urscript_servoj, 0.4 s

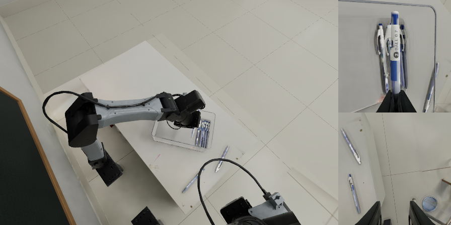R joints -23 73 88 -77 -5 -11, 259 -286 277, 45 -11 -89, -20 -98 2, 28. L joints -21 101 76 -36 5 -56, 404 19 120, 43 -25 -87, 46 -77 45, 7. Camera 134 -118 809, 29 33 -90, 75 -67 0
servoj([-0.4066, 1.2753, 1.5277, -1.3514, -0.0820, -0.1856]) # right
rq_move(181) # right
servoj([-0.3711, 1.7691, 1.3339, -0.6222, 0.0824, -0.9828]) # left
rq_move(237) # left

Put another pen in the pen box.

servoj([-0.4163, 1.8059, 1.3249, -0.5318, 0.0386, -1.0864]) # left
rq_move(249) # left
